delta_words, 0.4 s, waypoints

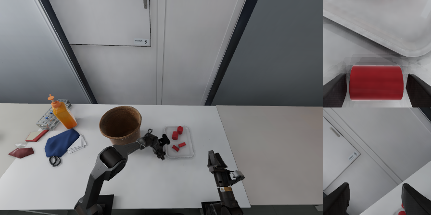R 277 616 264, -7 -14 99, 70 70 15, 61. L 17 873 394, 25 96 12, 46 -1 -89, 69. Camera 897, 2 73 68, 100 -3 0

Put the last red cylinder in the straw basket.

R right 0 tipaway 0 L up 2 away 1 tipaway 1 close 3
